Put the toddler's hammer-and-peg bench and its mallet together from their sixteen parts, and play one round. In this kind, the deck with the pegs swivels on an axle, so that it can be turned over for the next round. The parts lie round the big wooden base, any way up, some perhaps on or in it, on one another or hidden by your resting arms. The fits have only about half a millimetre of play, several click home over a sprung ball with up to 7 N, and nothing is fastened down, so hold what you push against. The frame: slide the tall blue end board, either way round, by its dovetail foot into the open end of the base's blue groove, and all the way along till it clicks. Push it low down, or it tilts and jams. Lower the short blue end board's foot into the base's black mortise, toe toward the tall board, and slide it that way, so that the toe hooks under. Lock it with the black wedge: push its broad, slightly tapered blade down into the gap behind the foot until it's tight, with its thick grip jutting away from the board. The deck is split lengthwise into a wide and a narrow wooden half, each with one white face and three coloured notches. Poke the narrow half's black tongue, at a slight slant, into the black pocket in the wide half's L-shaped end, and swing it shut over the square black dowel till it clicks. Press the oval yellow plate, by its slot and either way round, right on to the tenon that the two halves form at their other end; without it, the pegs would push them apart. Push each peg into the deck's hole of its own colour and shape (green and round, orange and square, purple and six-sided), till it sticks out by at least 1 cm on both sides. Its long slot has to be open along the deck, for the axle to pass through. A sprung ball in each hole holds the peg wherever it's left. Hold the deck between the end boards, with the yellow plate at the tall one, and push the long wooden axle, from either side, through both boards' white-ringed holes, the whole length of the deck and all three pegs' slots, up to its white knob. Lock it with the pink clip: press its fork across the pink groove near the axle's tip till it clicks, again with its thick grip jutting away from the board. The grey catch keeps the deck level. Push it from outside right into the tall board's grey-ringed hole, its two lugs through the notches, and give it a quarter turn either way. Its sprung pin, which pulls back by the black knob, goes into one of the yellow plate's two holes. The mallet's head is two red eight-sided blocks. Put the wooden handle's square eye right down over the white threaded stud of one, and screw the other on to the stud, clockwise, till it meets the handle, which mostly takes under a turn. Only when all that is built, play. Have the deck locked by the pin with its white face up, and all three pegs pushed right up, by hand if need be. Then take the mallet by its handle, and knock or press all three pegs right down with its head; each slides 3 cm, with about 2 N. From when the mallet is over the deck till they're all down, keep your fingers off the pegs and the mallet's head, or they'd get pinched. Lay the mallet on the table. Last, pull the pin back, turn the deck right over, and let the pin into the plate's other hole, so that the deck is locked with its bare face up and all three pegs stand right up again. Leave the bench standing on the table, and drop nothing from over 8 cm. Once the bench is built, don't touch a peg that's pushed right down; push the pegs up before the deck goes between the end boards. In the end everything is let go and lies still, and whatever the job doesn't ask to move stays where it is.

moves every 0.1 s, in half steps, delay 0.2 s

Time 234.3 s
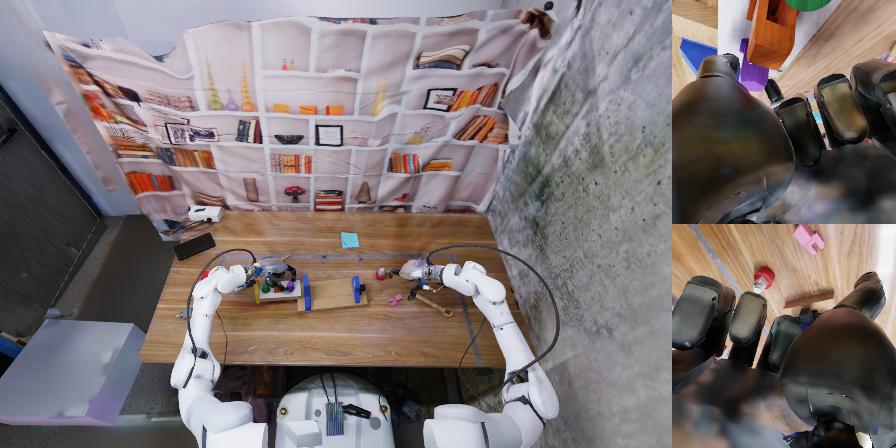C553 R564781393470594483551501414091e621736291 L458806408538590478537507593034e408745311

L501490507
L502492505
L501496503
hold
hold
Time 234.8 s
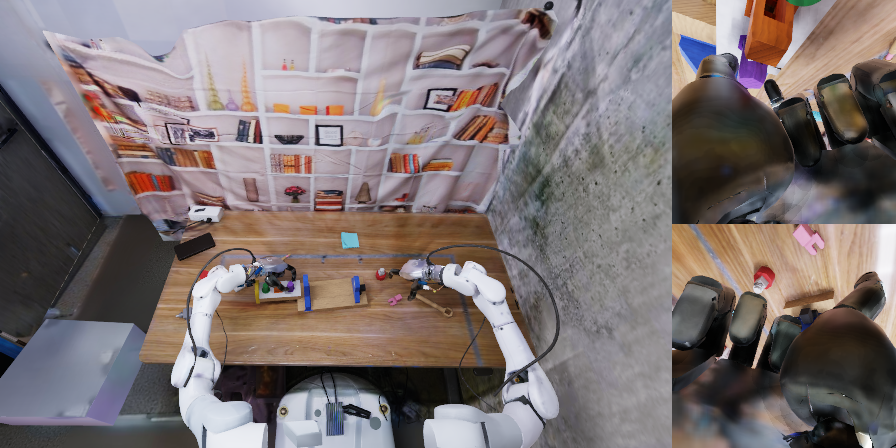C553 R564781393470594483551501414091e621735291 L458805408538590479537506593034e408745311

hold
R500466500500500500460 L501482503
R500430500500500500460 L501464503
R503410506503500499471 L497458501
R505414507503500499491 L496462500
R504438505 L496476500
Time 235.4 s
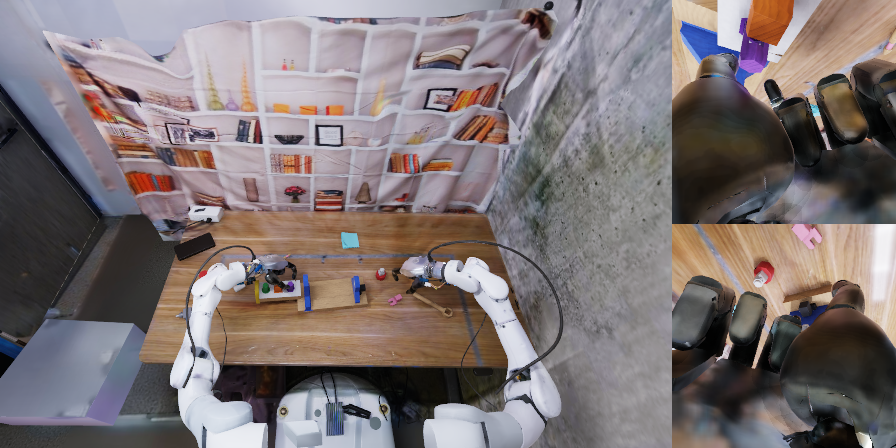C553 R563771392469593482551500414045e622733292 L459799409539590479537506593034e407745310

R503468504 L481466494498492492500
R501490503 L465450485494486483500
L460456485494486485500
Re506488497 L458462481493486484500
Re506486497 L455458477490484476500
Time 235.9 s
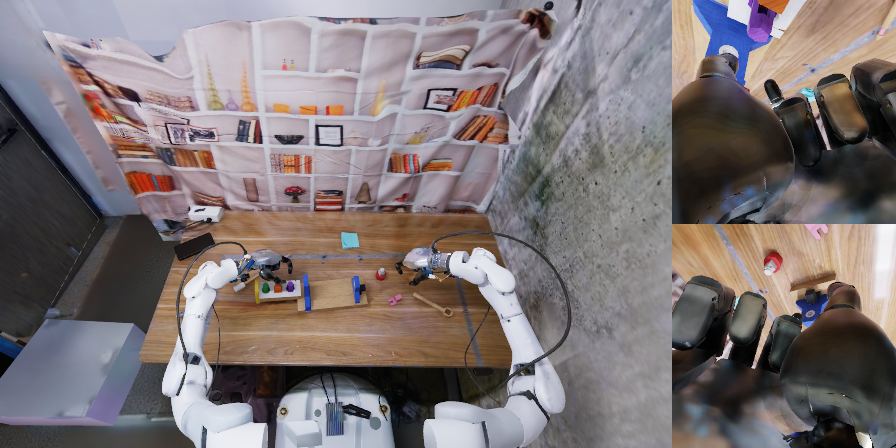C553 R564763393470594483551501414039e623730294 L454788408548585480531505595034e403745304

L444462478490480474500
L442472477489480475500
L443480475489480475500
L446484474490480476500
L446492474489480475500
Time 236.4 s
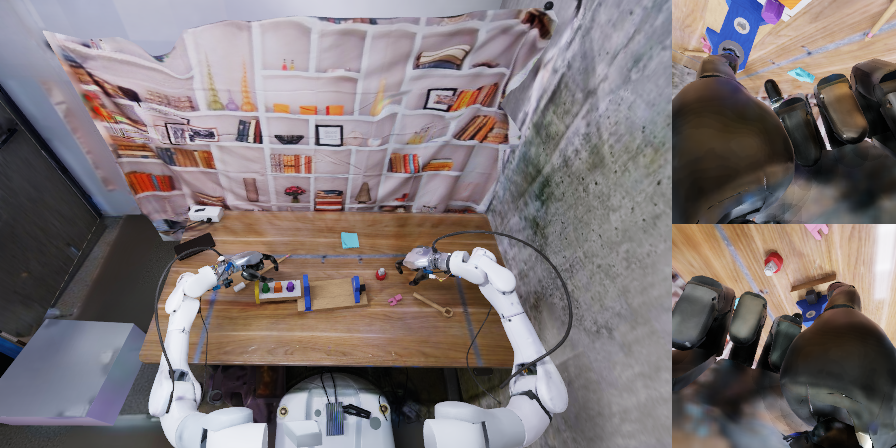C553 R564763393470594482551500414039e623729293 L443777403570569483517506598034e397747294

L447496475490480474500
L447506475490480474500
L447512475490480474500
L449520476489480475500
L454524479489482478500
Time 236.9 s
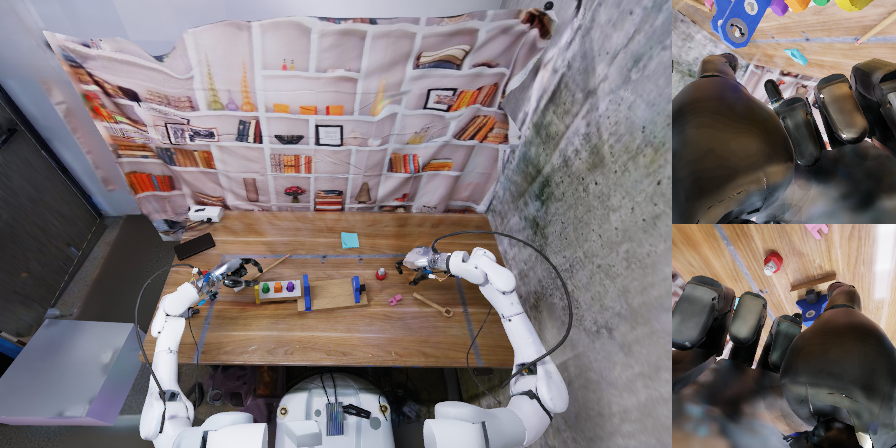C553 R564763393470594482551500414039e624728293 L431774398587549492503511599034e395750283

L466522483492488482500
L476522486493490487500
L481520489496492491500
L483518490496494491500
L486514492498496492500
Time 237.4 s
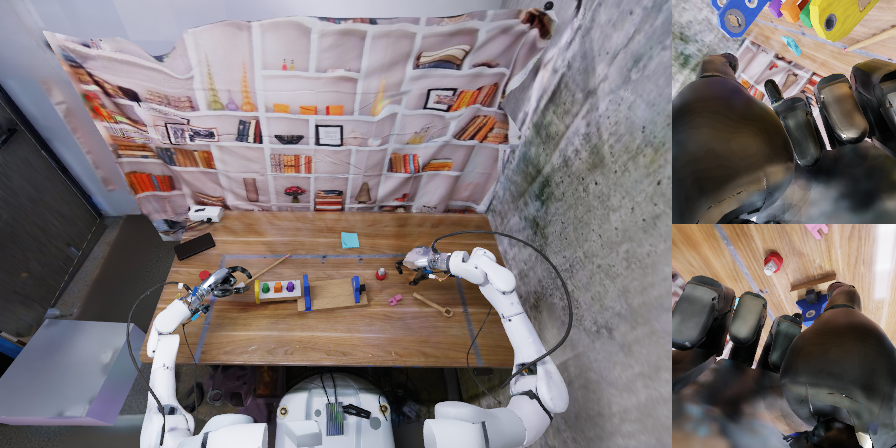C553 R564763393470594482551500414039e624728293 L423778394593536499494517598034e397753277

L488514493497496494500
L488512493497496494500
L488514493497496494500
L491512495497496496500
L496508495
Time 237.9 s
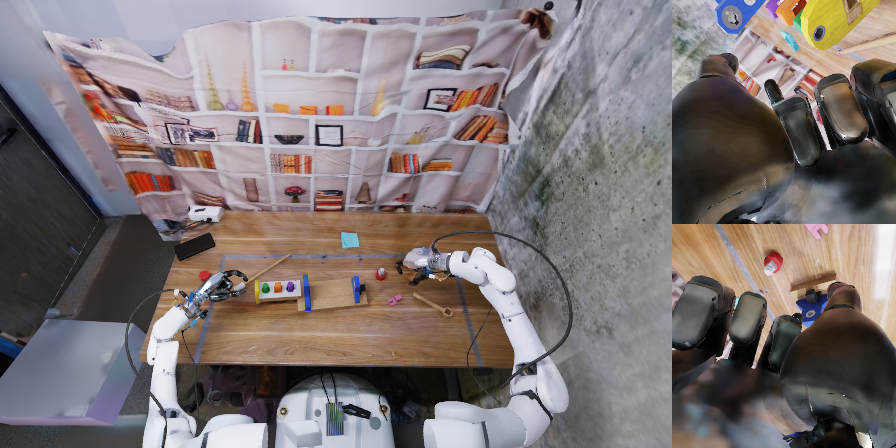C553 R564763393470594482551500414039e624728293 L420780393595530502492520598034e398755276

L499504497
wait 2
R497502501e500502500
R488506505502498501500e495506504
R473512512504496500500e490512513
R454516518503494502500e483518522
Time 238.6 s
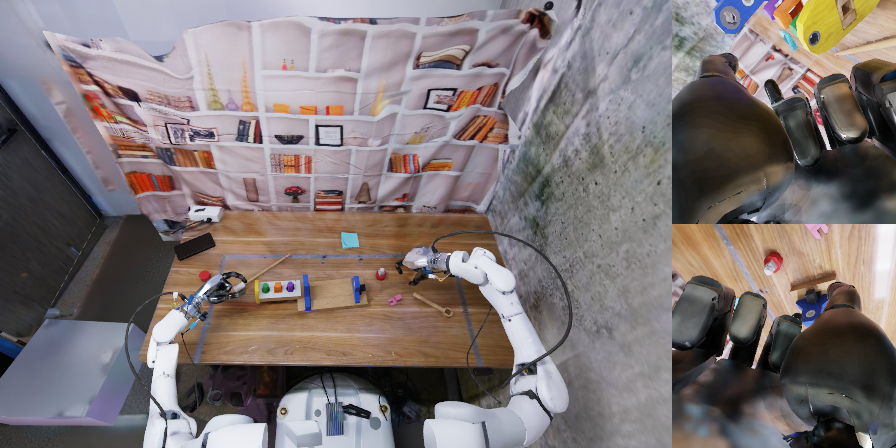C553 R563764393470594483551501414039e623729295 L420781393596529503491520598034e398755275

R435518521505490503500e477522533
R416520527508488502500e470524541
R397520529509484500500e461524549
R374516528511480501500e453524559
R355508526515476502500e445520566
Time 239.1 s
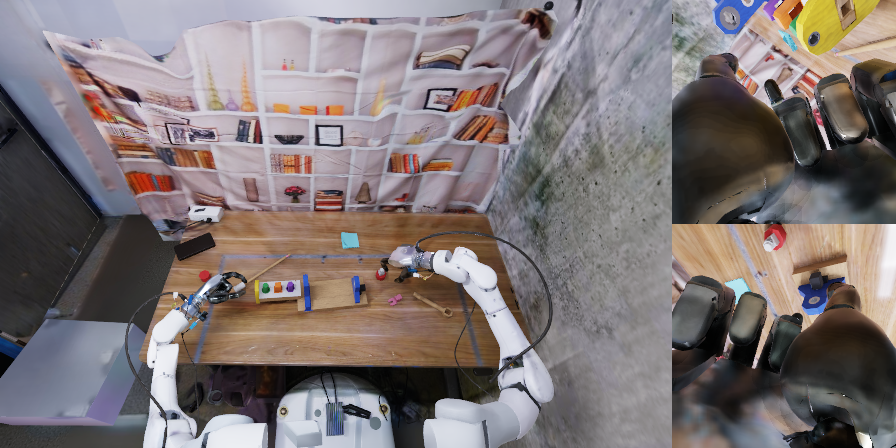C553 R548768399471595486558506419039e617733302 L420781393596529503491520598034e398755275

R337502521519472499500e438514571
R320494514521466496500e428504579
R304486503524462493500e421494584
R294478488530458492500e414484585
R287472471535454487500e409472582
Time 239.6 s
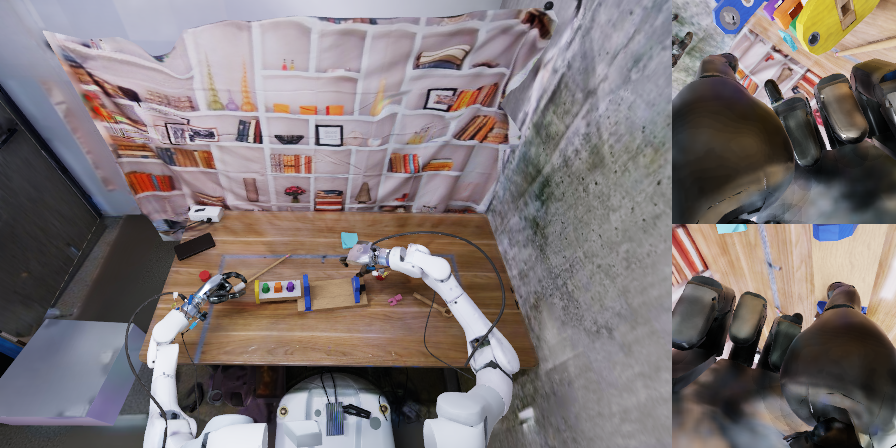C553 R509769405476597497576517437039e601735319 L420781393596529503491520598034e398755275

R288470457539450483500e402460581
R291470440543448480500e396448575
R302478424547446478500e396436568
R319488410551442474500e395428556
R339500403556442469500e396420547
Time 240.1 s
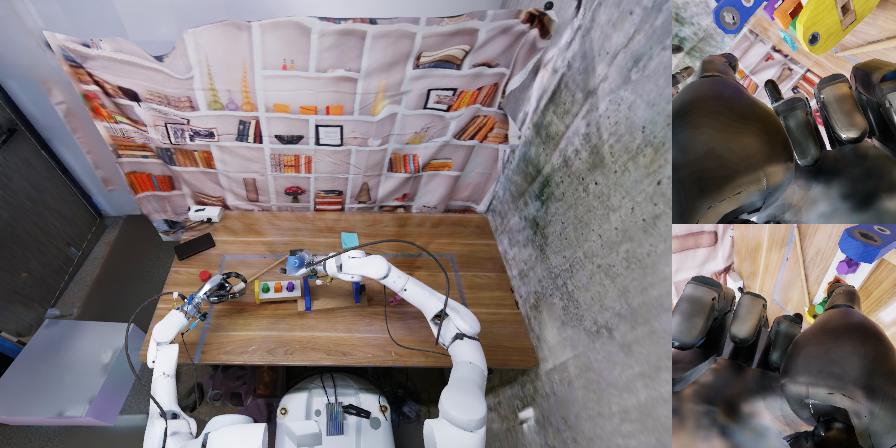C553 R458762395485596524596520480039e578726336 L420781393596529503491520598034e398755275

R361514400560442467500e397414536
R387530403561440465500e401410525
R417546415563440462500e405408514
R446556433565444458500e409408502
R472564452564446455500e414412493
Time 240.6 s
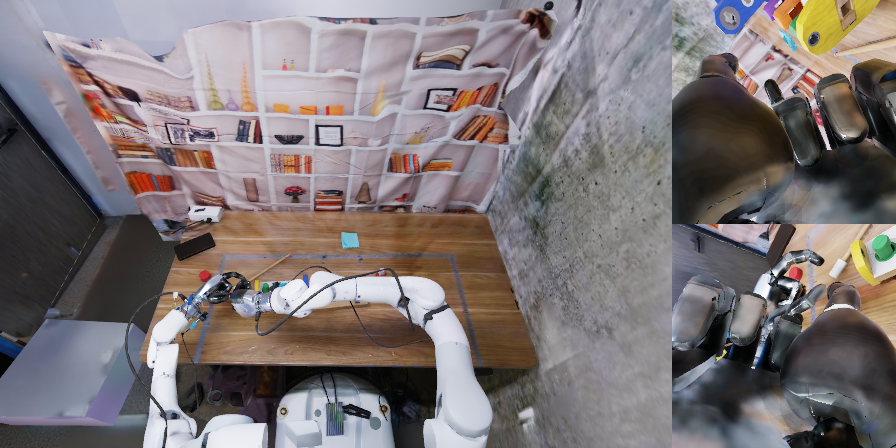C553 R426765373486576563594490533039e555707344 L420781393596529503491520598034e398755275

R494568474564448455500e421416486
R517568498562452454500e429422479
R534564521560456454500e435428473
R546554541558460454500e441434470
R556542556555464455500e449440469
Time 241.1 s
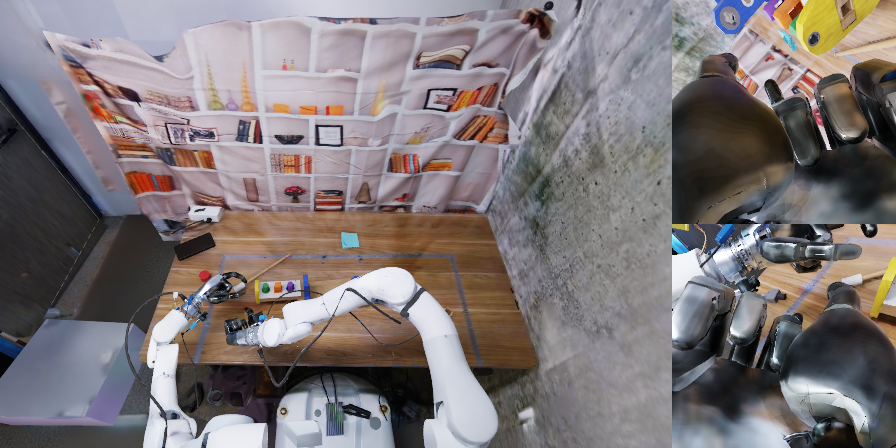C553 R423780367473542587561437549039e536688341 L420781393596529503491520598034e398755275

R559528567549468457500e456448468
R559516572546472459500e462454470
R555504574540476465500e467462473
R550498567534482471500e472468475
R541492557527486476500e478476478
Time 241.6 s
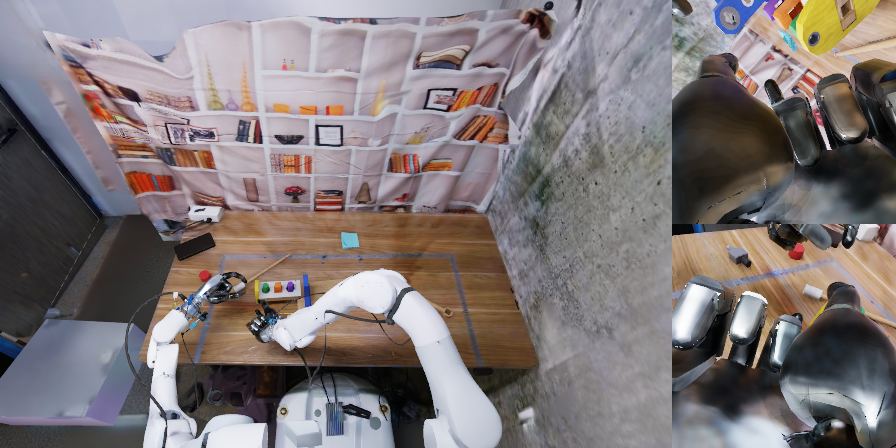C553 R436786381458518589522407529039e526676335 L420781393596529503491520598034e398755275

R529492542521490482500e484484484
R517492528513494489500e491490491
R505496512505498496500e496496495
R500496504
hold
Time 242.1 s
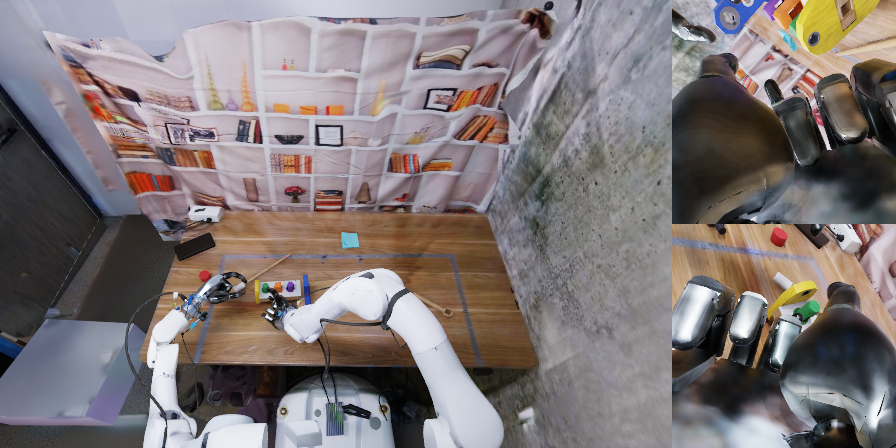C553 R443785389454511588507402516039e522672331 L420781393596529503491520598034e398755275

hold
hold
R498530499
R498560499
R502566497e511572525
R503568495e515576522
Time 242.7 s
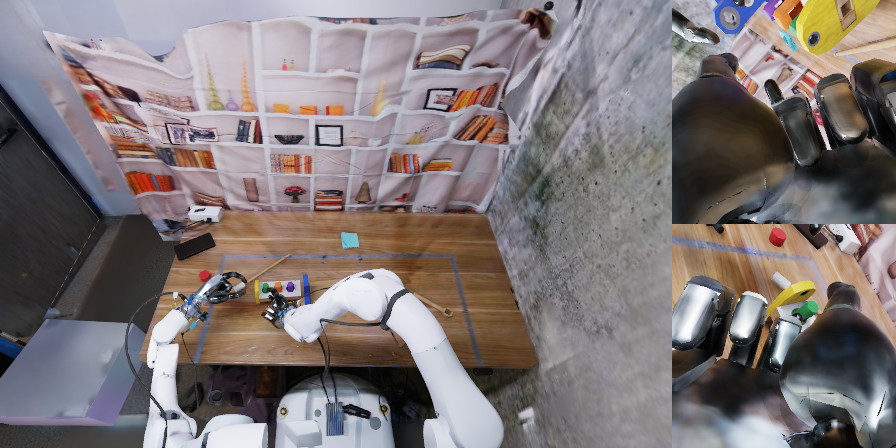C553 R442789390453510588507401515039e522676332 L420781393596529503491520598034e398755275

R504568497
R503568495
R501542498
R499532497e520548513
R497528498e528552516
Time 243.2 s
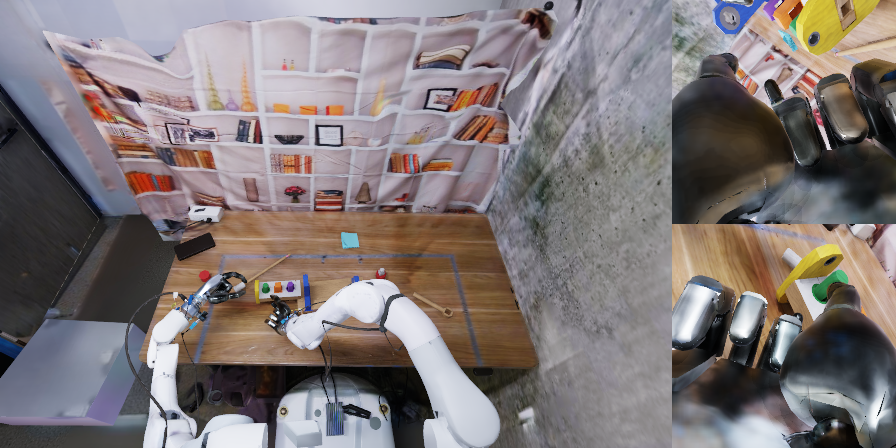C553 R443803390454511588507402516039e524691336 L420781393596529503491520598034e398755275

R505536496
R499530493
R500522500
R500518500e521538507
R498518499e526542510
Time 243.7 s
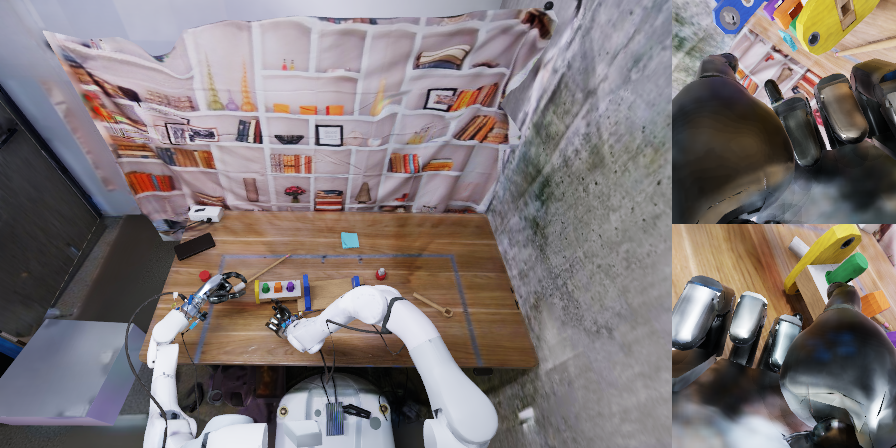C553 R443809390454511588507402516039e527699337 L420781393596529503491520598034e398755275

R505522496
R499520493
R500510500
R500504500e510516503
Re510514503
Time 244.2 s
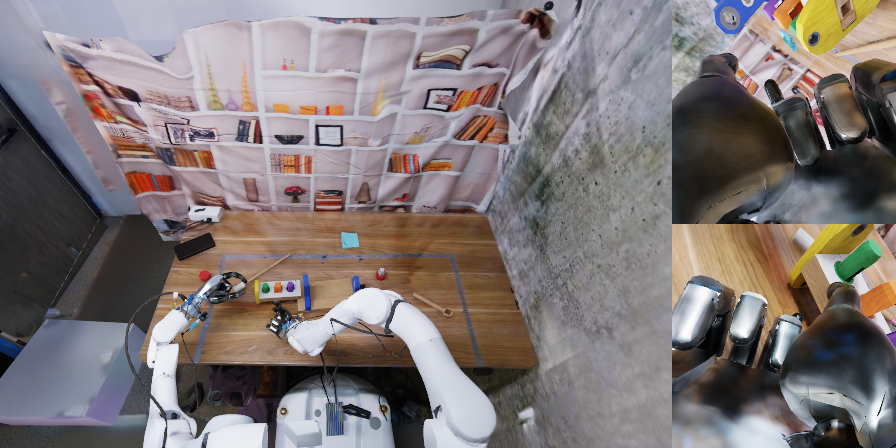C553 R443812390454511588507402516039e530705338 L420781393596529503491520598034e398755275

R501504498
R499502497
hold
hold
hold
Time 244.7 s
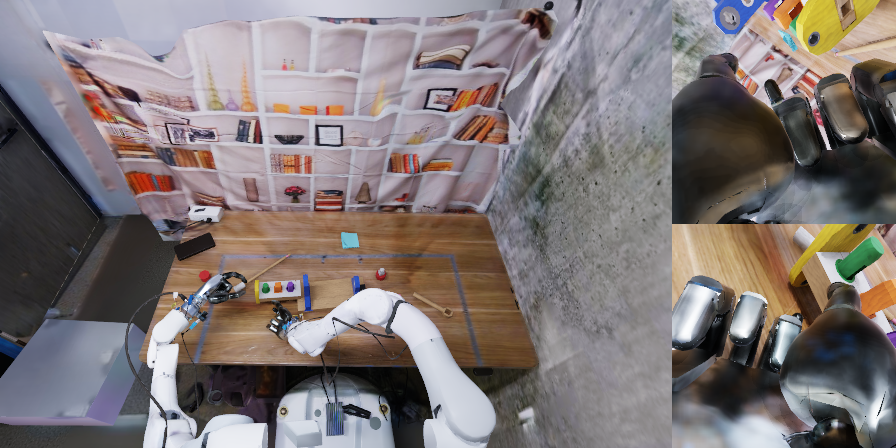C553 R443812390454511588507402516039e531707338 L420781393596529503491520598034e398755275

R489502515
R483502527502502501500
R481502530
R486504522e505530496
R489504519e510530499
R496506516
R494504510
